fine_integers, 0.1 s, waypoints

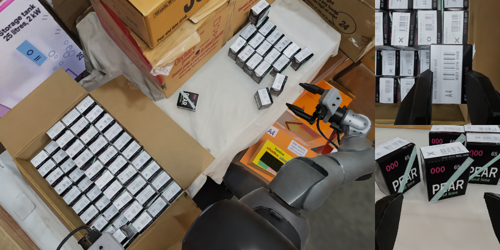R 65 -397 59, 96 5 -28, 5 -100 -1, 65. L 196 180 187, -5 -49 -87, -99 12 -2, 23. Camera 155 -19 854, 12 -15 -98, -78 -63 0
6524,-39707,5881,-24773,-438,-18666,6526,19627,17982,18748,18006,-20499,4869,2345

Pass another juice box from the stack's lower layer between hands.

5946,-40162,5972,-25148,-291,-18599,6668,19367,18196,18387,18054,-20332,4662,1848
